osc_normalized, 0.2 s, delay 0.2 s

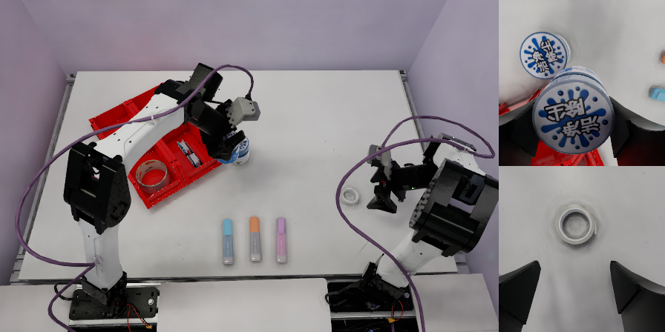R 256 -347 60, 22 69 -69, 95 -31 -1, 75. L 363 36 134, 11 -55 -83, -97 -24 3, 66. Camera -180 -4 953, 50 -2 -86, -3 -100 1

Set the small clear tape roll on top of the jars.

[0.014, 0.071, -0.065, 0.000, 0.000, 0.000, -0.73, 0.087, -0.069, -0.043, -0.001, 0.005, 0.113, 0.43]
